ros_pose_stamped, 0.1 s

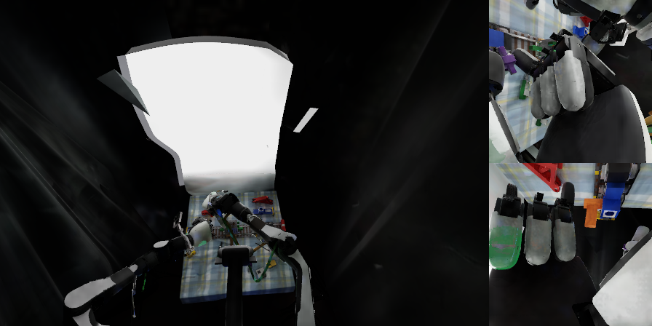R 518 93 97, -51 21 -84, -74 -59 31, 90, tips 48 137 67, 57 20 76, 27 85 -6, 44 78 -15, 57 75 -29. L 452 184 131, 28 8 -95, 33 -94 2, 10, tips 38 -90 69, 41 -57 75, 19 -77 4, 34 -75 -9, 48 -74 -22. Camera -47 -45 1183, 64 0 -77, -3 -100 -3
right_pose: {position: {x: 0.5180, y: 0.0935, z: 0.0975}, orientation: {x: 0.846, y: -0.449, z: -0.285, w: 0.029}}
right_gripper: {position: 0.0900}
right_thumb: {thumb_x: 0.0478, thumb_y: 0.1368, thumb_z: 0.0669}
right_index: {index_x: 0.0572, index_y: 0.0196, index_z: 0.0760}
right_middle: {middle_x: 0.0273, middle_y: 0.0849, middle_z: -0.0060}
right_ring: {ring_x: 0.0441, ring_y: 0.0783, ring_z: -0.0151}
right_little: {little_x: 0.0573, little_y: 0.0754, little_z: -0.0291}
left_pose: {position: {x: 0.4521, y: 0.1840, z: 0.1314}, orientation: {x: -0.974, y: -0.169, z: -0.149, w: 0.018}}
left_gripper: {position: 0.0103}
left_thumb: {thumb_x: 0.0385, thumb_y: -0.0898, thumb_z: 0.0692}
left_index: {index_x: 0.0414, index_y: -0.0568, index_z: 0.0746}
left_middle: {middle_x: 0.0193, middle_y: -0.0766, middle_z: 0.0038}
left_ring: {ring_x: 0.0343, ring_y: -0.0754, ring_z: -0.0087}
left_little: {little_x: 0.0481, little_y: -0.0743, little_z: -0.0223}

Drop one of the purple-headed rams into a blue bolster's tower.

right_pose: {position: {x: 0.5184, y: 0.0958, z: 0.0977}, orientation: {x: 0.847, y: -0.448, z: -0.284, w: 0.025}}
right_gripper: {position: 0.0950}
right_thumb: {thumb_x: 0.0480, thumb_y: 0.1362, thumb_z: 0.0669}
right_index: {index_x: 0.0573, index_y: 0.0203, index_z: 0.0759}
left_pose: {position: {x: 0.4601, y: 0.1858, z: 0.1310}, orientation: {x: -0.972, y: -0.111, z: -0.204, w: 0.016}}
left_gripper: {position: 0.0000}
